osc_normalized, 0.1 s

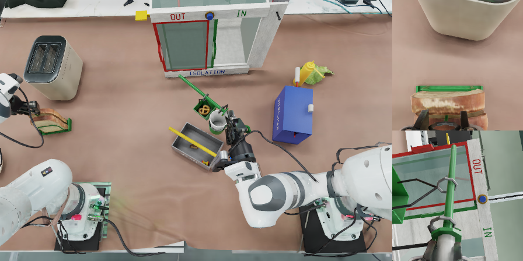R 258 -73 309, 98 20 -5, 8 -17 98, 18. L 337 705 176, 17 3 -98, 18 -98 0, 32. Camera -50 34 1037, 33 1 -94, -1 -100 -1

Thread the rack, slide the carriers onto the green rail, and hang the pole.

[0.000, 0.000, 0.000, 0.000, 0.000, 0.000, 1.00, 0.000, 0.001, 0.030, 0.000, 0.000, 0.000, 1.00]
